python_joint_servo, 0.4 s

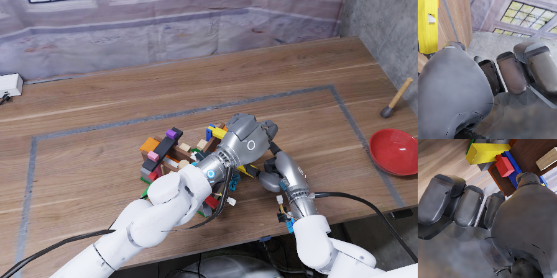R joints -81 -42 -28 -133 -1 -32 -43, 459 -117 139, 65 59 -48, -68 73 -3, 34, tips -33 -136 248, -31 -180 250, -8 -135 151, 11 -139 143, 32 -146 135. L joints 35 41 55 -123 103 -5 -4, 485 -125 231, 77 -32 -56, 13 -77 62, 25, tips -21 150 239, -20 182 240, 0 141 147, 18 144 139, 35 150 128. Camera 48 86 883, 55 -12 -83, -21 -98 0
right.servo_j([-1.417, -0.727, -0.482, -2.319, -0.025, -0.559, -0.758])
right.gripper.move(0.034)
right.move_thumb(-0.033, -0.136, 0.248)
right.move_index(-0.031, -0.180, 0.250)
right.move_middle(-0.008, -0.135, 0.151)
right.move_ring(0.011, -0.139, 0.143)
right.move_little(0.032, -0.146, 0.135)
left.servo_j([0.616, 0.724, 0.952, -2.140, 1.791, -0.094, -0.065])
left.gripper.move(0.025)
left.move_thumb(-0.021, 0.150, 0.239)
left.move_index(-0.020, 0.182, 0.240)
left.move_middle(0.000, 0.141, 0.147)
left.move_ring(0.018, 0.144, 0.139)
left.move_little(0.035, 0.150, 0.128)

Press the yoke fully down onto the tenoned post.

right.servo_j([-1.586, -0.828, -0.444, -2.314, -0.021, -0.315, -0.796])
right.gripper.move(0.024)
right.move_thumb(-0.031, -0.140, 0.247)
right.move_index(-0.030, -0.176, 0.249)
left.servo_j([0.618, 0.694, 0.919, -2.198, 1.656, -0.120, -0.258])
left.gripper.move(0.000)
left.move_thumb(-0.017, 0.163, 0.231)
left.move_index(-0.017, 0.167, 0.233)
left.move_ring(0.018, 0.145, 0.138)
